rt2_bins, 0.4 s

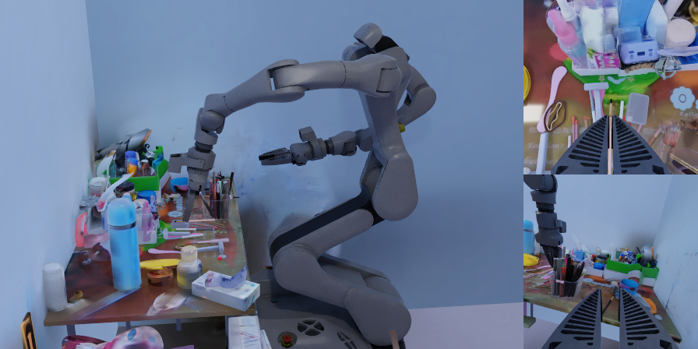R 320 -207 143, 98 11 -13, 14 -98 17, 29. L 610 98 58, 26 0 -97, -1 -100 0, 4. Camera 556 1842 838, -10 -93 -34, -99 11 0

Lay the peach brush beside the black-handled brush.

0 128 128 128 128 128 128 192 126 127 136 127 127 125 255
